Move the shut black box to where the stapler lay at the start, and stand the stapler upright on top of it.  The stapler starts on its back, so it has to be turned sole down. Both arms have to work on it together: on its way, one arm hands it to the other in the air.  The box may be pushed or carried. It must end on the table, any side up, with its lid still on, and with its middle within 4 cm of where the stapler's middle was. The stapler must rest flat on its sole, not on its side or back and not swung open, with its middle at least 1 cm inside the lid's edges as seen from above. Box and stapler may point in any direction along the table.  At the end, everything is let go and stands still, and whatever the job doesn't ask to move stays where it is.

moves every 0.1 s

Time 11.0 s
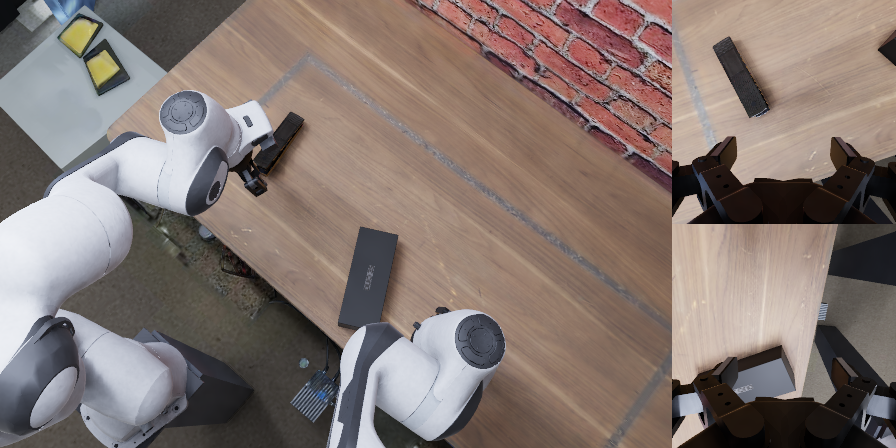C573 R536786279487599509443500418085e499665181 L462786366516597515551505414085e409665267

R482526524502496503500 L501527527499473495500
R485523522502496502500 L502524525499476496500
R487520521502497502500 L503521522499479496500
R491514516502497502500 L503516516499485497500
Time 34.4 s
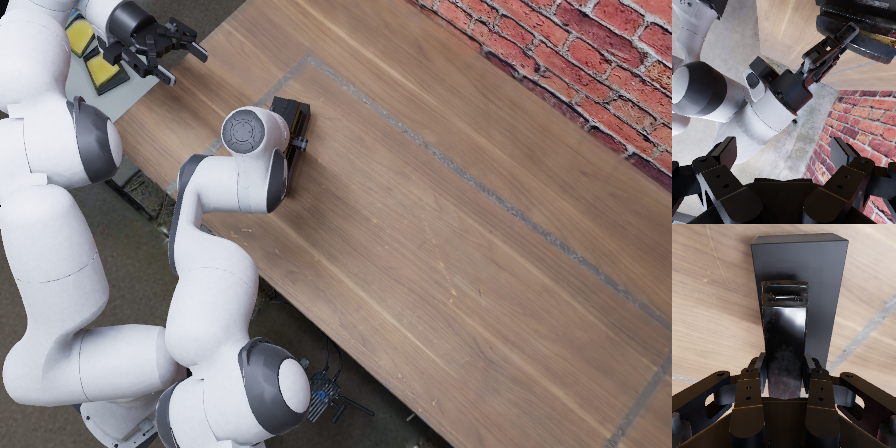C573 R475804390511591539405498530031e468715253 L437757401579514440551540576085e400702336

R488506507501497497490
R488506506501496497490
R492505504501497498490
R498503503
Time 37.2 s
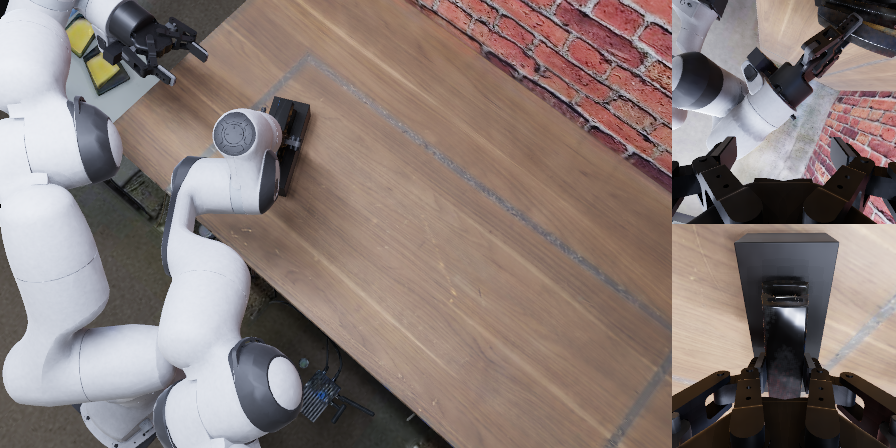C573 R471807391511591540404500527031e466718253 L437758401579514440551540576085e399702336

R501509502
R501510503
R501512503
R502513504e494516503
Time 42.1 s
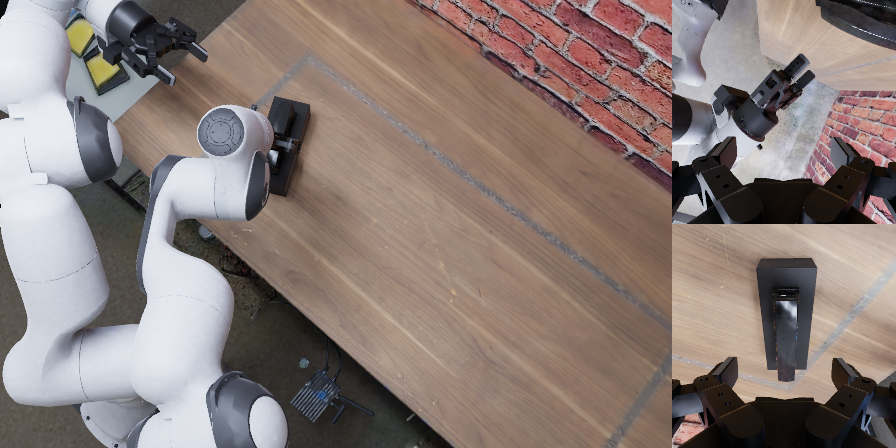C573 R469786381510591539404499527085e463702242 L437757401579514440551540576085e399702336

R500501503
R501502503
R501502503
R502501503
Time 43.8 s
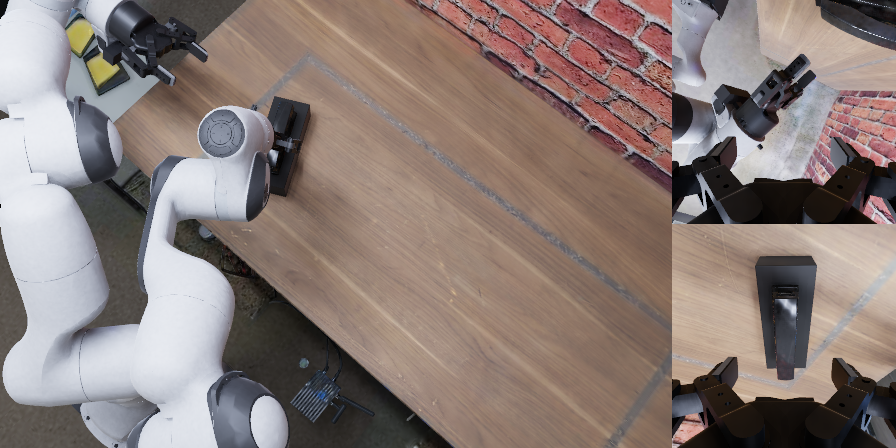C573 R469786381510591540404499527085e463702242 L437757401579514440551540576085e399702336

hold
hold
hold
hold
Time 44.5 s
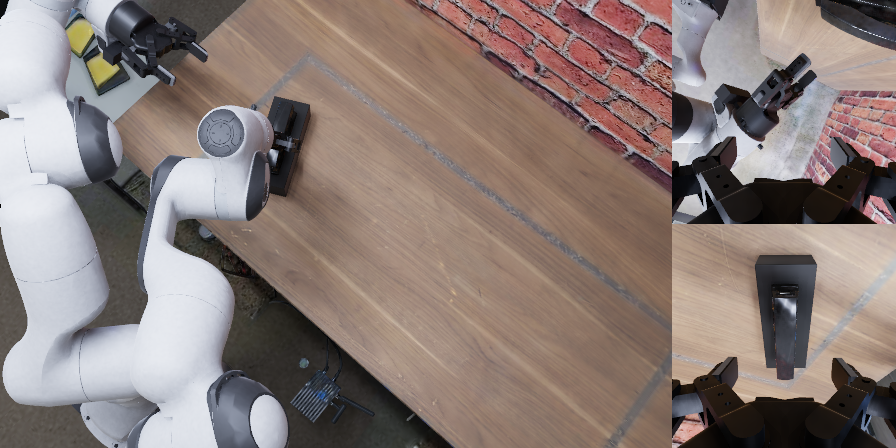C573 R469786382510591540404499527085e463703242 L437757401579514440551540576085e399702336

done
